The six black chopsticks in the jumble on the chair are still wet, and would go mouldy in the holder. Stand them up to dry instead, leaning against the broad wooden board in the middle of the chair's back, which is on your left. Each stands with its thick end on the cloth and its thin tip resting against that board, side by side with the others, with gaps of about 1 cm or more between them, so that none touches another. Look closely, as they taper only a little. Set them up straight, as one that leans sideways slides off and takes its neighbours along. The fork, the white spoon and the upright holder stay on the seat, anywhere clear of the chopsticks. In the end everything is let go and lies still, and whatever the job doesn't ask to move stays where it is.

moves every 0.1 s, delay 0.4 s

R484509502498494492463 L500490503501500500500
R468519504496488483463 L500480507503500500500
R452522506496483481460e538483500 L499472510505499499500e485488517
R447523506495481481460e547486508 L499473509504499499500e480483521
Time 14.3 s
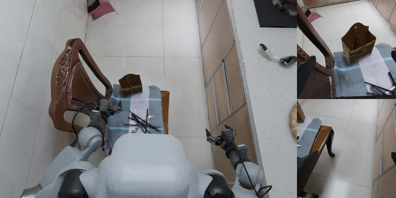C568 R586763325483560579597498523101e570723179 L450758362515557581598501481100e382727228

R446524504494479480463 L501473508504501500500
R447522505495479481477 L502473508504501500500
R448521506495479482491 L500473509504500500500e487487518
R448521506495478483500 L500472509504499499500e483481522
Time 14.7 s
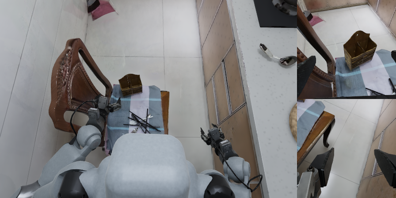C568 R573772327487569571586472543047e582720183 L449749365514553583598501482100e379725232

R450520506495477483500e474555536 L501483505503500500500
R450521507494478484500e472554542 L502494501
R452520509494477484500e493542555 Le489483509
R453518509494476486500 Le486479512
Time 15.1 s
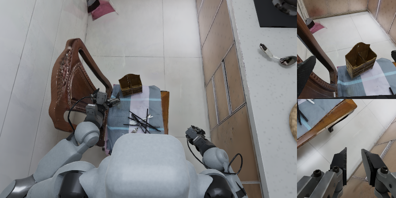C568 R554781329489578562557454568024e596726197 L448739368514549586598502483100e374721237

R457519507494476486500
R460519507494476486500e489526557
R462518506494474486500e475526548 Le492486508
R463518506494475487500 Le490482510
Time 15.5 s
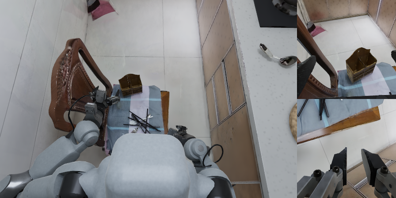C568 R535790330490585551519452585024e590743216 L449737369515548587598502482100e370716241

R468517506494475488500
R469517506493474488500
R473516507493474489500e537465614
R484515511495473486500 Le493487508
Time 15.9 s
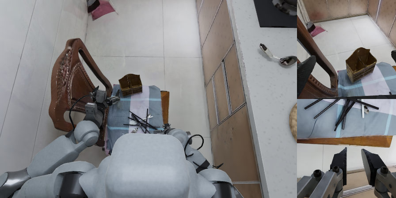C568 R520796332492591541482458589024e589750238 L449737369515548587598502482100e368713243

R481514508494473489500 Le494487508
R482514507494473490500
R486514506493474492500
R487513505493473492500e483480542
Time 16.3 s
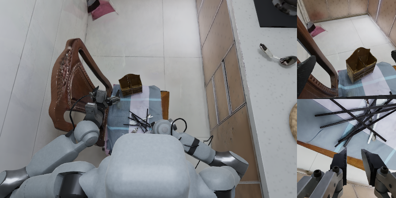C568 R505804332493596527440475576024e593743275 L449737369515548587598502482100e367711244

R491512506493474493500e485478540
R493510507493473494500
R497510505492474496500 Le497493504
R498510503492474497500e488477529 Le497493504
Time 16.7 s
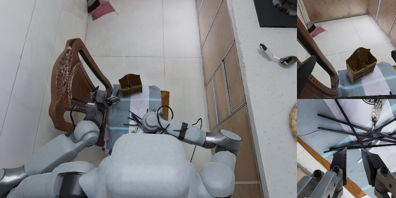C568 R497809332496599516415488551024e588736294 L449737369515548586598502482100e366709245

R501506504496486498500e493481521
R504502506500496498500
hold
hold
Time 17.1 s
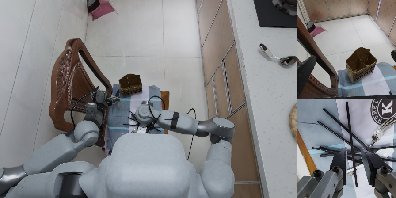C568 R493814331498600501400498509024e581729307 L449737369515548586598502482100e365707246

hold
hold
hold
hold
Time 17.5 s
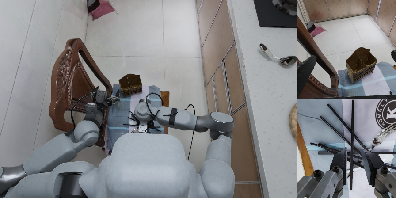C568 R494815333500600501400500505024e580726311 L449737369515548586598502482100e365707246

R500515500
R500530501
R502533498e493499504
R502530498e493496507
R503527503
R503518502
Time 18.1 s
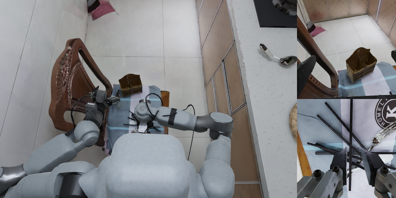C568 R493818333499600501400499505024e580726311 L449737369515548586598502482100e365707247

R502513499
R500512500e495497505
R501508499500501499476e497496505
R503502502501501499476
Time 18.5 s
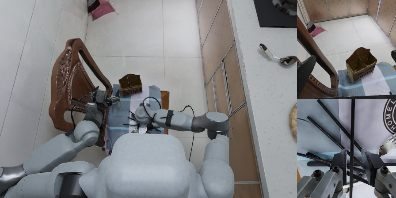C568 R494831333500600501400500505024e577727312 L449737369515548586598502482100e365707247

R500500501500500500487
hold
hold
hold
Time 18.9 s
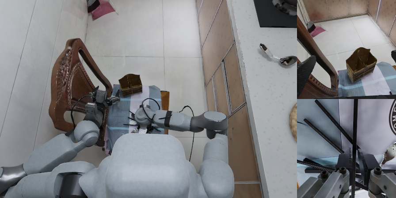C568 R493834333500600501400500506005e576726312 L449737369515548586598502482100e365707247

R500484500
R500468500
R497475503
R497491502e502493505
Re500496503
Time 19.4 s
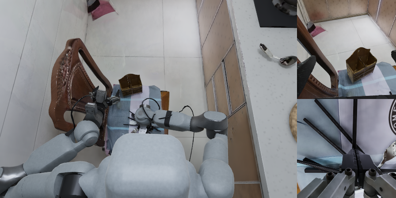C568 R494832332501600500400501506005e576726313 L449737369515548586598502482100e365707247

hold
hold
hold
R494482506501511505496
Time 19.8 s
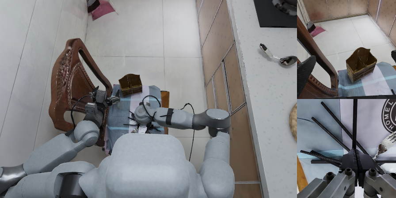C568 R493826333500600500400500506005e578723314 L449737369515548586598502482100e365707247

R490464512501523511496
R481456522500525515496
R474458527499524517496e518492495
R470461532499523518496e510495497
R471464537498522517496
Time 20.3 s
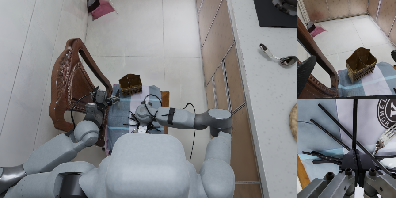C568 R492819335494600501403493523005e581722313 L449737369515548586598502482100e365707247

R467468537495523517496
R466472538494523517496
R464477536492522518496
R464482535491522519496
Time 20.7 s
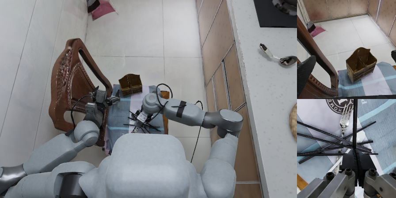C568 R480802347469595504421472554005e587721311 L449737369515548586598502482100e365707247

R466489532489522519496
R466493527487521519496
R468499524486519519496
R470503521485518519496
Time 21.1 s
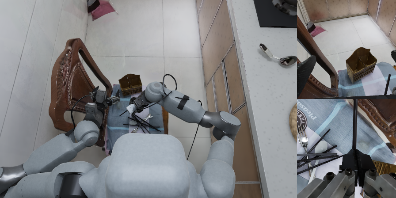C568 R465792362447585507451463579005e582727309 L449737369515548586598502482100e365707247

R474508517484518519496
R475510513483517519496
R476515510484513521496
R476517509487510522496
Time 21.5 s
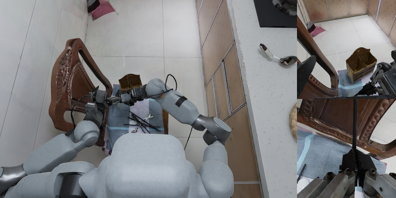C568 R452789370430570508482470594005e575735304 L449737369515548586598502482100e365707247

R481525508492506513496
R483528505497502504496
R489520504e487494511
R495516502e495493510
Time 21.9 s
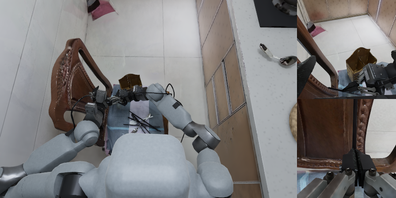C568 R439792375411545511509494599005e563744298 L449737369515548586598502482100e365707247

R500511501500500499514
R500504500500500500514
R498500500500500500511
hold
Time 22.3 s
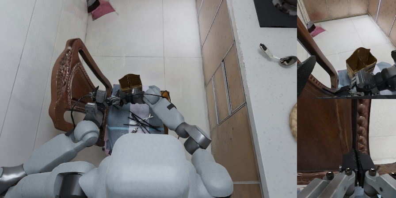C568 R434800376410541511511497599005e556745298 L449737369515548586598502482100e365707247

hold
hold
hold
hold
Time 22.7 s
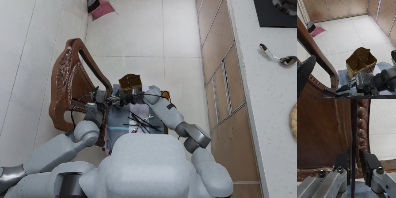C568 R434802376410542511511497599017e556744298 L449737369515548586598502482100e365707247

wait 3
R509496499
R518493497
R522490496509495495500
R519488496518491489500
R515482496522488487500
R513481493523486486500e531479515
R515482492522485485506e530476517
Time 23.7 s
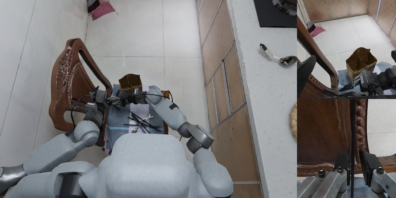C568 R440801376411545511509492599017e562743299 L449737369515548586598502482100e365707247

R516483491522484484506
R516482489521483485500
R518482486520482485500
R520483485519481485500
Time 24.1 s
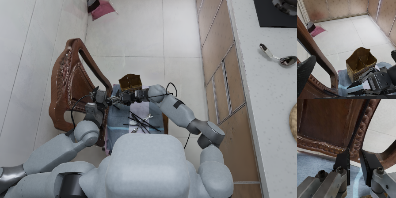C568 R447795375420559513486461591019e573737303 L449737369515548586598502482100e365707247

R521484483519480485500
R524487480518479485500
R525489477516479485500
R528494475515478485500
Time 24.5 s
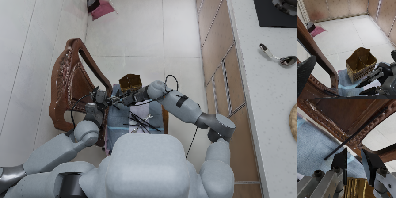C568 R455788371431571513455443569023e582727309 L449737369515548586598502482100e365707247

R529497473515477485500
R532503471513477484500e516487497
R532507468512477484500e515491495
R532513467511476485500
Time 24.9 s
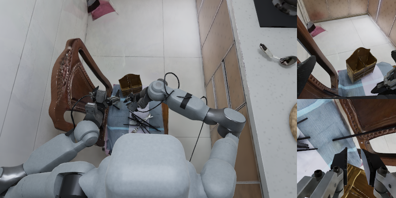C568 R465785364442580514429442540023e589718312 L449737369515548586598502482100e365707247

R533518466510475485500
R533525467508475485500
R532531467507475485500
R529537471506475485500
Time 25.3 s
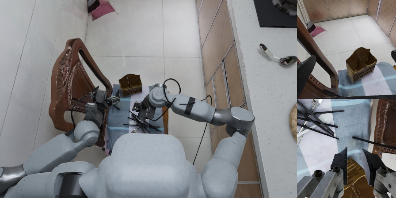C568 R478788352457589514410457502023e595712312 L449737369515548586598502482100e365707247

R525541473505474485500
R517547481503474485500
R512551486502474484500
R508531494501486491500e480498515
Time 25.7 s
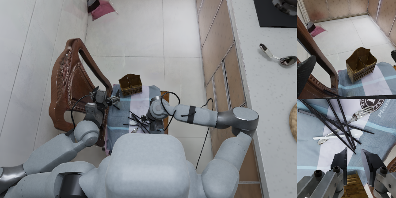C568 R494801339475596514411482459023e597710312 L449737369515548586598502482100e365707247

R504511496500497497500e494494508
R504500504
hold
hold
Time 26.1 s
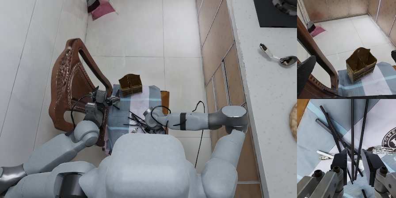C568 R498819331488599511427499431023e591711315 L449737369515548586598502482100e365707247

hold
R498515501
R497530503
R499533501498500500500e484502508
